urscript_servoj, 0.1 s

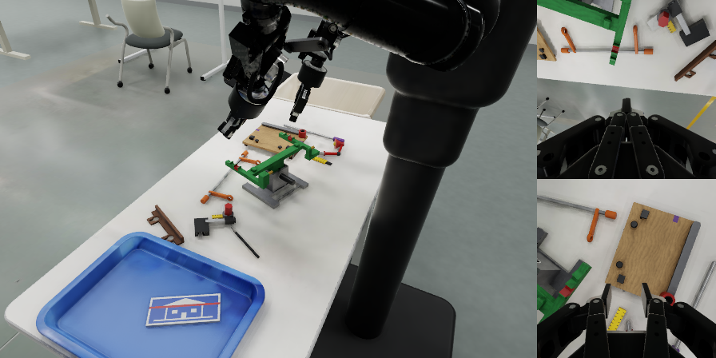R joints 51 -24 15 78 -74 37 -35, 397 -136 137, 27 20 -94, 39 -92 -8, 39. L joints -103 31 41 -107 23 14 23, 403 193 231, 54 -14 -83, -2 98 -18, 0. Camera -76 807 677, 41 -69 -60, -86 -52 1
servoj([0.8881, -0.4260, 0.2633, 1.3614, -1.2888, 0.6506, -0.6116]) # right
rq_move(141) # right
servoj([-1.8051, 0.5441, 0.7098, -1.8653, 0.4091, 0.2416, 0.4035]) # left
rq_move(255) # left

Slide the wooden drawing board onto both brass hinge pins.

servoj([0.8640, -0.4171, 0.2778, 1.2566, -1.1906, 0.6049, -0.7222]) # right
rq_move(140) # right
servoj([-1.7843, 0.5369, 0.7175, -1.8151, 0.4155, 0.2523, 0.3895]) # left
